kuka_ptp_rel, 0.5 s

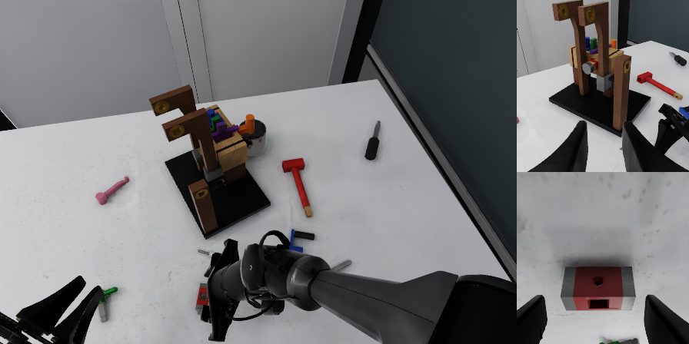R joints 43 107 -53 54 24 101, 249 12 38, 14 50 -86, -97 25 -1, 62. L joints -31 46 -8 5 -22 -13, 226 152 220, 82 -54 -18, -55 -84 -1, 24. Camera 81 -54 646, 57 -9 -81, -16 -99 0

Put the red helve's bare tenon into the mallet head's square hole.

R: PTP_REL {A1 -5.33, A2 -5.11, A3 2.88, A4 -9.28, A5 -3.77, A6 -5.27}
R: GRIP(33.5)
L: GRIP(23.4)
